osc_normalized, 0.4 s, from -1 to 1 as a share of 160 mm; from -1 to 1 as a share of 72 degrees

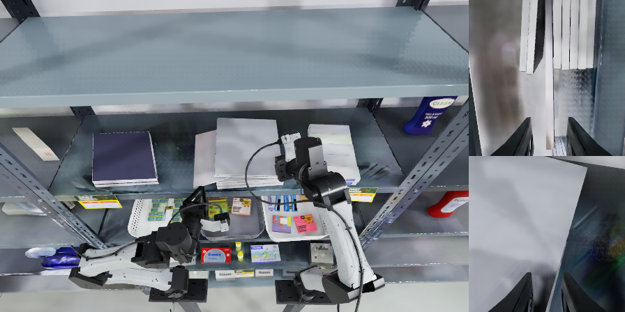R 282 -123 439, 79 29 -53, 35 -94 1, 25. L 168 116 417, 98 -18 1, 1 0 -100, 29. Camera -250 0 1093, 64 3 -77, 2 -100 -2

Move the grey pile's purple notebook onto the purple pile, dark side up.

[-0.007, -0.005, 0.003, -0.003, -0.003, -0.004, 0.70, 0.203, 0.027, 0.003, -0.003, 0.001, 0.126, 0.40]
